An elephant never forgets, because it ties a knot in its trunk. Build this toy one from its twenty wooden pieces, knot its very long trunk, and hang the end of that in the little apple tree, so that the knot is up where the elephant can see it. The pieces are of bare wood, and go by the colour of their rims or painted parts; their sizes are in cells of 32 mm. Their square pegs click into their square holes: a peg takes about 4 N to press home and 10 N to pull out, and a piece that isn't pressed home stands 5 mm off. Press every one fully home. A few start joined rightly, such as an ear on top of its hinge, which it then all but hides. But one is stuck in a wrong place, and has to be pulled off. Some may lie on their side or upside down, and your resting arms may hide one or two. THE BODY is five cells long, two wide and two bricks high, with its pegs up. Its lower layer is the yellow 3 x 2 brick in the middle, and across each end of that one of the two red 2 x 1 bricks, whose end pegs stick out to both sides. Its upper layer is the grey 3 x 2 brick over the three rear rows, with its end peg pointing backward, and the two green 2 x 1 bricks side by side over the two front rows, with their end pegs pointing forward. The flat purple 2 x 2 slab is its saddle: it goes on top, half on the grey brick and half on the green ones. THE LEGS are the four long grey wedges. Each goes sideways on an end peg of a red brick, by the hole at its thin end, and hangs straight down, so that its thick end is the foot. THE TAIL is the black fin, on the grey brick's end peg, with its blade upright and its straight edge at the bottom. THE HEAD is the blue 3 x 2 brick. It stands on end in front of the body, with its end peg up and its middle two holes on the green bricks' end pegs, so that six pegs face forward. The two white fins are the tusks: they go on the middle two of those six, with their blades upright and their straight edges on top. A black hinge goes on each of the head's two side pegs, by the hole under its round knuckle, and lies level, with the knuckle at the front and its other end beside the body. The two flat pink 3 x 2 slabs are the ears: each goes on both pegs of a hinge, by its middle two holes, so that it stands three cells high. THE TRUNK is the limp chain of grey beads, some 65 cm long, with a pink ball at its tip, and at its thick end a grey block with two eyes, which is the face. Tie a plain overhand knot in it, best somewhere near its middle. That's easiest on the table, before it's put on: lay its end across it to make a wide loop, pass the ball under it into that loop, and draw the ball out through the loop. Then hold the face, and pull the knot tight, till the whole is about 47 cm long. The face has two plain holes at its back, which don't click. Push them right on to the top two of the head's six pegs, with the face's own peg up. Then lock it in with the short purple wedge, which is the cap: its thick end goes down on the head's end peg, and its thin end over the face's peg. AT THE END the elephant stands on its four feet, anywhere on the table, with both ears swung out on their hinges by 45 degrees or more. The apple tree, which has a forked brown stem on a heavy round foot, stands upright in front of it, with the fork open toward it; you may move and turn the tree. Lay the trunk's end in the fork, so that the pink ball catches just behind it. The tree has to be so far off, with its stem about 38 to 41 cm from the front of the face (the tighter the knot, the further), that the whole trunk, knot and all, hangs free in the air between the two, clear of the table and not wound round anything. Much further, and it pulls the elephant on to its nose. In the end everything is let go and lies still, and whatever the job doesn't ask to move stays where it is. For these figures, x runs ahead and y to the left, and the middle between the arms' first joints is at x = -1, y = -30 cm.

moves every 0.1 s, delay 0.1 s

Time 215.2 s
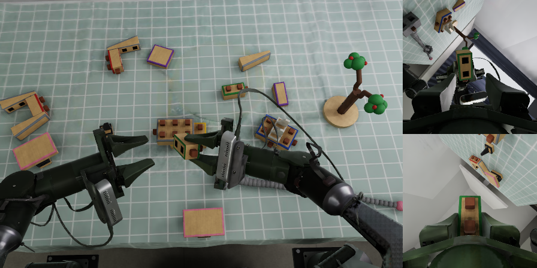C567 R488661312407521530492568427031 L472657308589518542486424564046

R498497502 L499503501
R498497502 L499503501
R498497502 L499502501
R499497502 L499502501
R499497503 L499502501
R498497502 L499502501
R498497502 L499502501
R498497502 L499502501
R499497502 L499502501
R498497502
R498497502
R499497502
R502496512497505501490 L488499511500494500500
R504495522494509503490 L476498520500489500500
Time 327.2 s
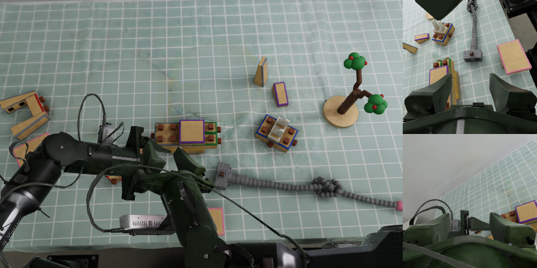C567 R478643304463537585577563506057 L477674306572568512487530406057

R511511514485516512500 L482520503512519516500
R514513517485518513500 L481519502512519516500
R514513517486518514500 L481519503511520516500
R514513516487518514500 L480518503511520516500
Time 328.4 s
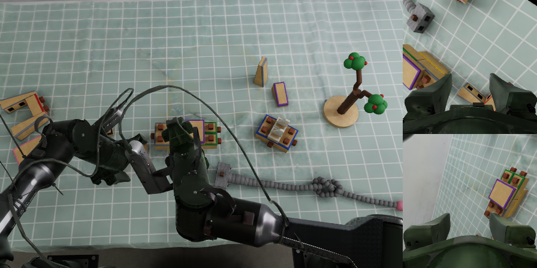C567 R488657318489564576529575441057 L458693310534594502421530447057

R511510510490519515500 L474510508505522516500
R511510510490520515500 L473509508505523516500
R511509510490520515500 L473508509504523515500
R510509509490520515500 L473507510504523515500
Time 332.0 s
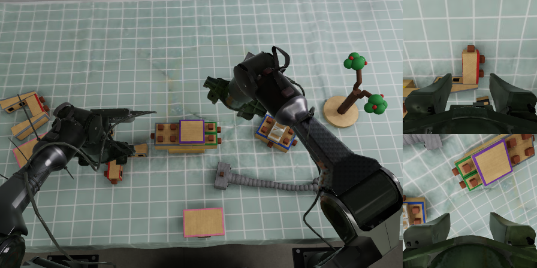C567 R512679345484596521415476547057 L441699316500600500400500497058

R503494511495519513500
R502493511496517511500
R501493510497515510500
R501493509497513509500
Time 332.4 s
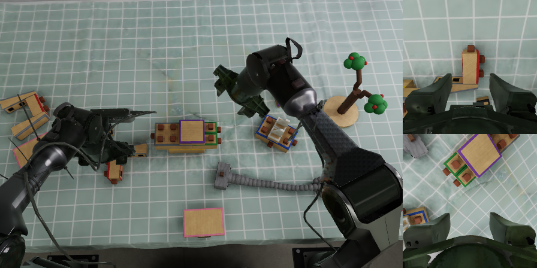C567 R514679348479596519427471563057 L441699316500600500400500497058

R502493509497513509500
R502492510497513509500
R501493508498510508500
R499493505499505506500
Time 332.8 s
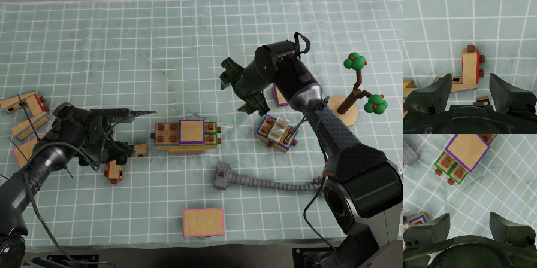C567 R516678351474595518441470575057 L441699316500600500400500497058

R498494503500502504500
R497494502
R497494502
R497494502
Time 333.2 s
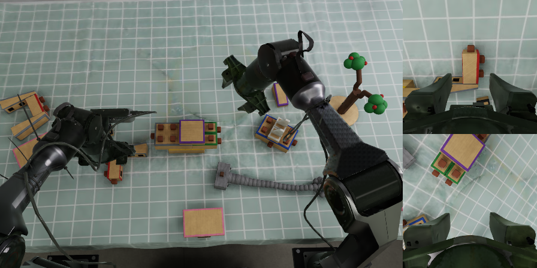C567 R516678351473595518443469576057 L441699316500600500400500497058

R497494502
R497494502
R498495502
R499496501
hold
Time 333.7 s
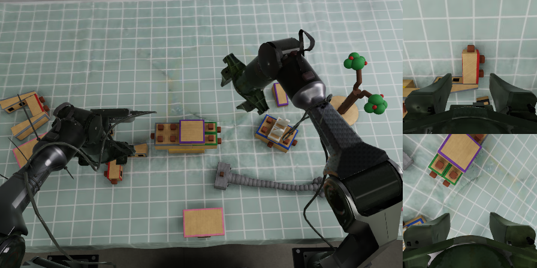C567 R515677351471594519444468576057 L441699316500600500400500497058

hold
R504498504498506504500
R507497508496513508500
R509497511494518510500
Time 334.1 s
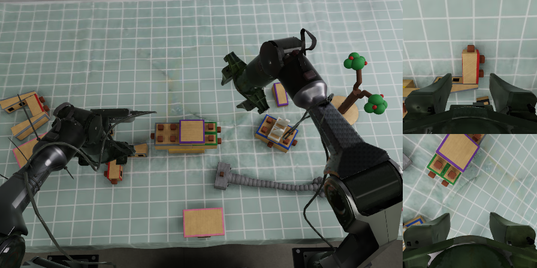C567 R516676352469593519449467579057 L441699316500600500400500497058

R509497512493520511500
R508497513493520512500
R509496513493520512500
R509495513493520512500
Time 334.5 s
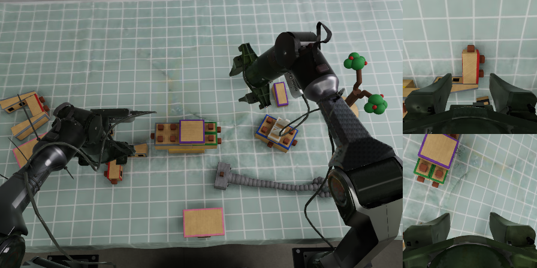C567 R519676357462591519473469591057 L441699316500600500400500497058

R510495513493520512500
R510494513493520512500
R511494513493520513500
R512493514493520513500
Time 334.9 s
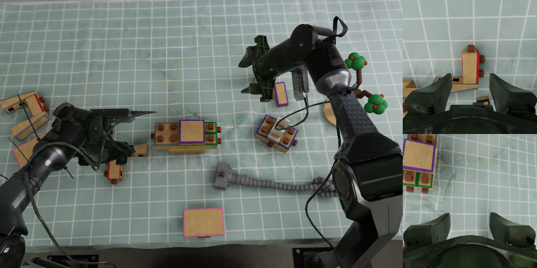C567 R523674361456587522499475597057 L441699316500600500400500497058

R512493515493520513500
R513495517493519513500
R515498518493518513500
R518507522493515511500
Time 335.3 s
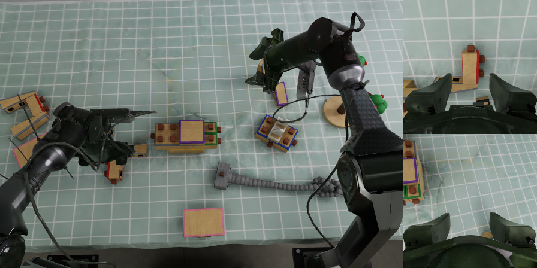C567 R527673367449582525523485596057 L441699316500600500400500497058

R521515526494513510500
R518516523495509507500
R517517520496507506500
R515515518498505505500
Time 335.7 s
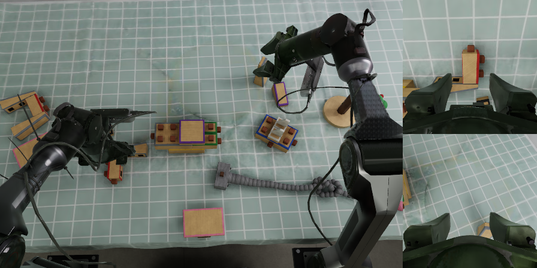C567 R533677374446580526535493593057 L441699316500600500400500497058

R513514515498504504500
R511512513499503503500
R509510510499502503500
R507507508
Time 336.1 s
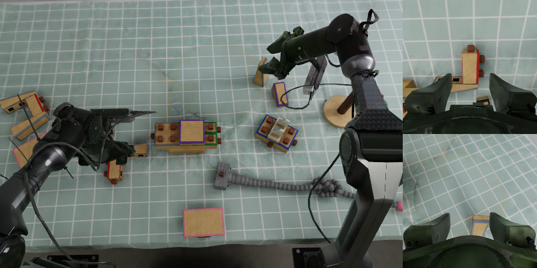C567 R538683379444578527541498591057 L441699316500600500400500497058

R506505507500501502500
R504504506
R504504505501501501500
R504504505501501501500
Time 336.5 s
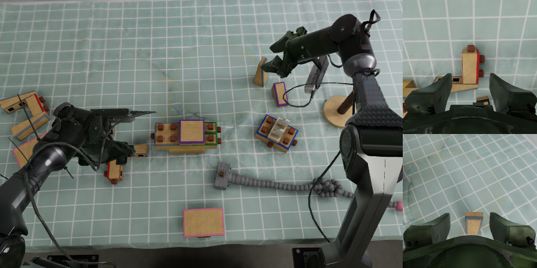C567 R540685382443578527542499591057 L441699316500600500400500497058

R505504505500501502500
R504504504
R502502503
hold
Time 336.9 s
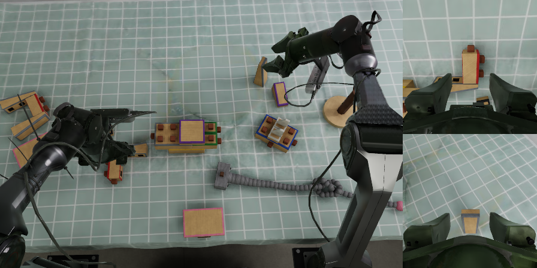C567 R541687383442577527544501590057 L441699316500600500400500497058

hold
hold
hold
R498503501 L500503500
R497508502 L500507500
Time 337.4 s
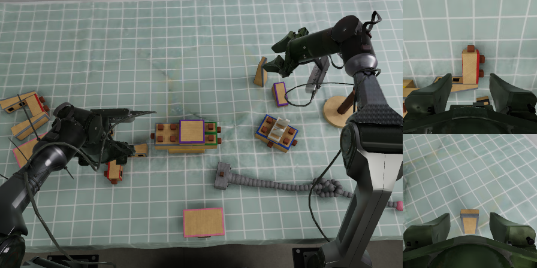C567 R541687383442577527543501590057 L441699316500600500400500497058

R495515503 L500514501
R493520502 L500518500
R493522501 L500520500
R493519500 L500517500
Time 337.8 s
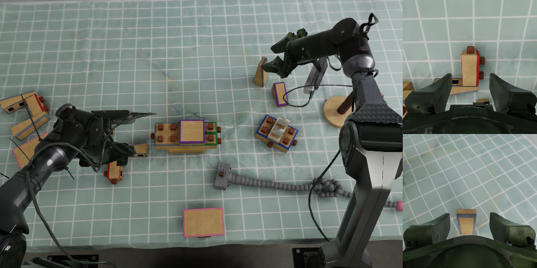C567 R541690385442576529544500590057 L441702316500600500400500497058

R493516499 L500515500
R493513499 L500514500
R494513499 L500514499
R494513499 L500514499
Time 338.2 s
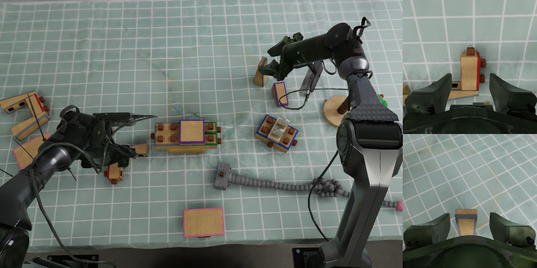C567 R539694385442576529544499590057 L441705316500600500400500497058

R495512498499501500500 L500512499
R495511498 L500511499
R495510498 L500511499
R495507498 L500509499
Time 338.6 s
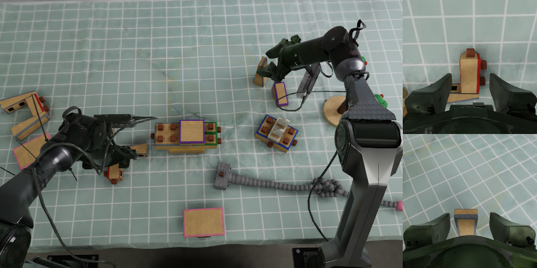C567 R539696386442576529545500589057 L441707316500600500400500497058

R496506497 L500508499
R497505497 L500507499
R497505497 L500506499
R497505497 L500506498
R497505497 L500506498
R497505497 L500506498
R497504497 L500506499
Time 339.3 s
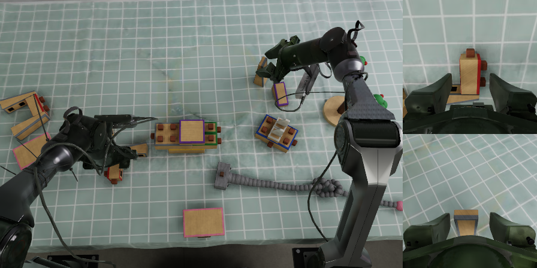C567 R538697386442576529545500589057 L441708316500600500400500497058

R498502498 L500506498
L500505499
L500504499
L500504499
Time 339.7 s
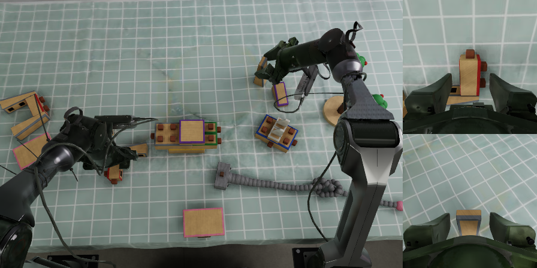C567 R538698385442577529545500590057 L441708316500600500400500497058

L500504499
L500504499
L500504499
L500503500
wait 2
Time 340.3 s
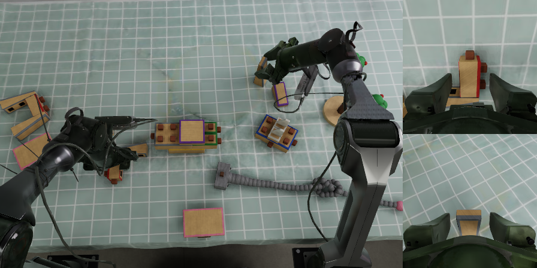C567 R538698385442577528545500590057 L441709316500600500400500497058

hold
hold
R500500500500500500460 L500500500500500500460
R500500500500500500460 L500500500500500500460
R500500500500500500460 L500500500500500500460
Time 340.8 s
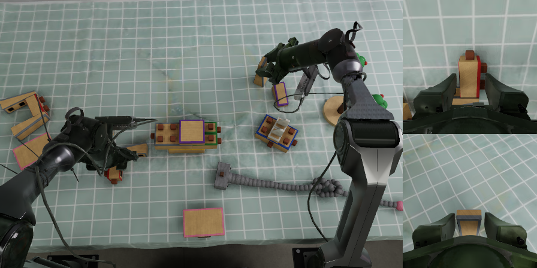C567 R538698385442577528544500590037 L441709316500600500400500497037

R500500500500500500470 L500500500500500500470
R500500500500500500470 L501500500500500500470
R500500500500500500470 L500500500500500500470
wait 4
R500496500 L500497500
R500493500 L501493500
R498481500 L501482499
R497469500502499500490 L502471500500499500490
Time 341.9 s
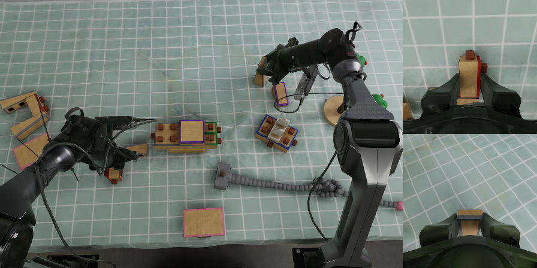C567 R538698385442577528545501589031 L441709316500600500400500497031

R485460498506496500490 L504464499501495498490
R473457495510493499490 L506464497501491496490
R463464492513491499490 L508473495500488494490
R458473490514490499490 L510481493500486492490
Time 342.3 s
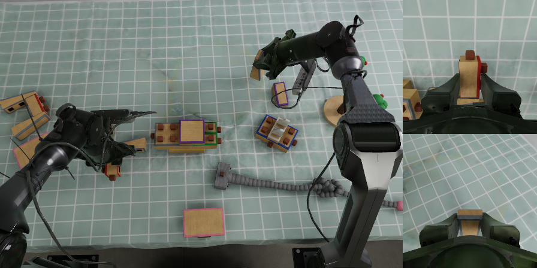C567 R530687383441575530540495592031 L442700316502600500400502492031

R459480490515491500490 L511486494500485491490
R461483488516491500490 L511487494500484491490
R462482487516492499490 L511488493499484491490
R463482486516492499490 L511489493499485492490
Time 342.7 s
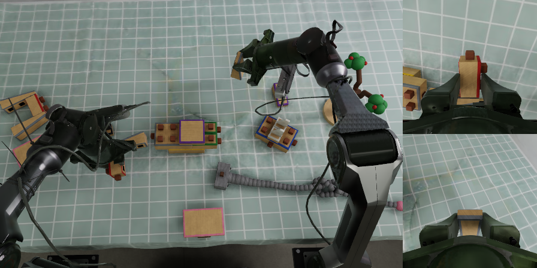C567 R518684379437570533531483594031 L445697315509600501403509478031

R464482483517493498490 L511489493498485492490
R465483480517493498490 L511488493498484491490
R467484479517493498490 L511488493498485491490
R470484477518493496490 L511487493498484490490
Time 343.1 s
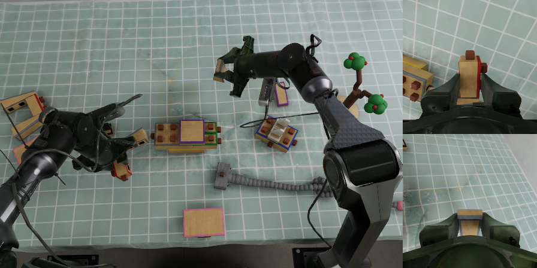C567 R504681370435565539521466592031 L448694314518598503409517461031

R471485474519493495490 L512487493498483490490
R477486479517495495490 L511488494498485491490
R479481481518494495490 L512487494497484490490
R479476481520494494490 L514485494497482489490
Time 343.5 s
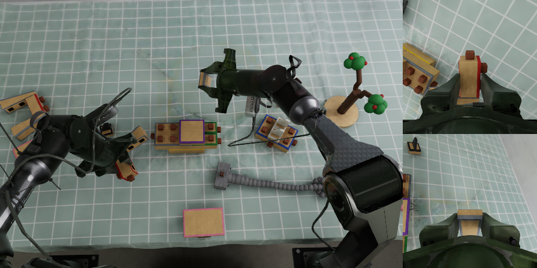C567 R496679362434562544512452587031 L451692312525597504417523448031

R479471481523493493490 L515483493496480487490
R480468481524493493490 L516482493496480487490
R482468480524493492490 L516481494495480486490
R484468479524493492490 L515480495495480486490
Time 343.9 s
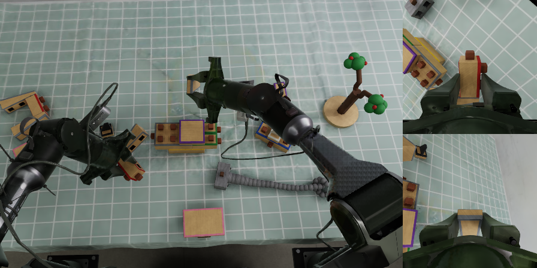C567 R489672355434555552502433574031 L455688311535593506433530432031

R486469478524494491490 L515480496495480486490
R488469477524494491490 L515479495495480485490
R492470475524495490490 L515479495494480485490
R494471474524495490490 L515478496494480485490
